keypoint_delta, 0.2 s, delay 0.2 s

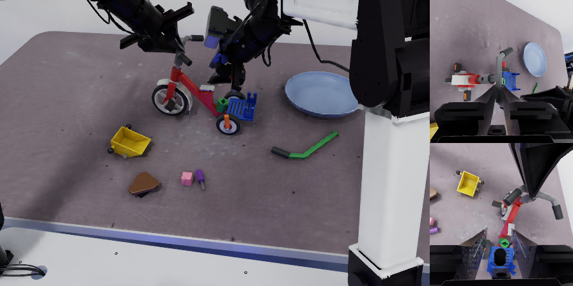R -7 384 649, -59 75 31, 8 -33 94, 38. L -79 356 701, 51 76 40, 86 -49 -17, 10. Camera 550, -1 66 75, 100 1 0

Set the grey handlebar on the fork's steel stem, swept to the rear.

R500500500500501496500498504 L497510501492504501509495498
